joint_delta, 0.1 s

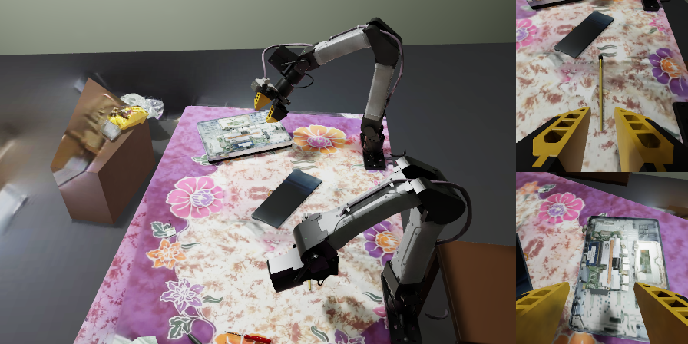R joints -17 88 57 -26 -31 -35, 382 -335 120, 60 36 -72, 48 -88 -4, 83. L joints 15 88 54 -72 45 110, 217 247 103, -1 -72 -69, -100 -1 3, 29. Camera 296 946 954, 6 -76 -65, -100 -9 1

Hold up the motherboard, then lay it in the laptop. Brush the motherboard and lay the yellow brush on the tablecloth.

R498489510491504487501 L509488517493488501501
